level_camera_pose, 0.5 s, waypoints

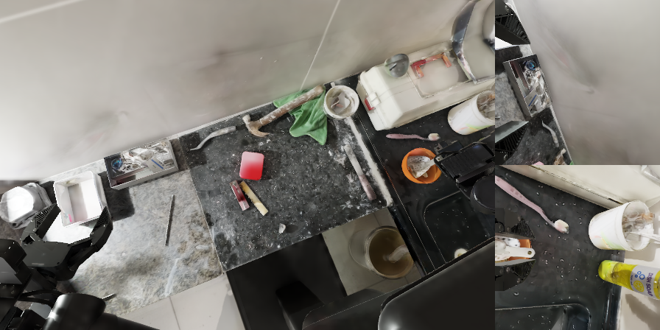R 641 812 219, 45 85 27, 50 0 -86, 30. L -342 611 52, 5 57 82, 100 0 -6, 103. Camera 894, 2 97 22, 100 -2 0
R660703305545585527550500414030 L414653263505557582600500494103

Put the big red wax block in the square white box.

R665685294545585527550500414060
